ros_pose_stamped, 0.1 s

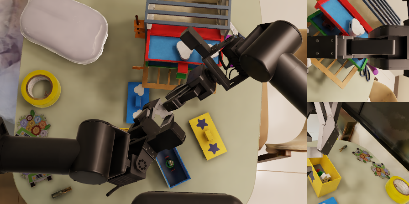R 373 12 260, -42 72 -55, 67 -16 -73, 33. L 349 33 251, 75 -33 -57, -61 -67 -42, 47. Camera 163 45 1168, 22 1 -97, 5 -100 0
right_pose: {position: {x: 0.3731, y: 0.0117, z: 0.2605}, orientation: {x: -0.760, y: -0.442, z: 0.001, w: 0.477}}
right_gripper: {position: 0.0331}
left_pose: {position: {x: 0.3486, y: 0.0332, z: 0.2513}, orientation: {x: -0.786, y: 0.406, z: -0.465, w: 0.028}}
left_gripper: {position: 0.0468}

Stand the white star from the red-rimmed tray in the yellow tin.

right_pose: {position: {x: 0.3686, y: 0.0188, z: 0.2584}, orientation: {x: -0.758, y: -0.443, z: 0.001, w: 0.479}}
right_gripper: {position: 0.0322}
left_pose: {position: {x: 0.3486, y: 0.0332, z: 0.2513}, orientation: {x: -0.787, y: 0.406, z: -0.465, w: 0.027}}
left_gripper: {position: 0.0013}
